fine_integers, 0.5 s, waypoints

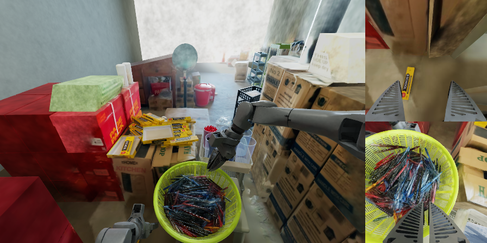R 555 -104 95, -4 39 -92, 96 28 8, 10. L 428 231 -183, 50 0 -86, 0 -100 0, 119. Base. Camera 38 26 670, 86 1 -51, 0 -100 -1
55455,-10359,9465,-16870,-22783,-4332,1030,42791,23145,-18285,-30293,-17,-8163,11851,0,0,0

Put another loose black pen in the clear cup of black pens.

52715,-9776,3060,-17505,-20754,-4587,999,42800,23146,-18261,-30292,-17,-8167,11855,0,0,-1
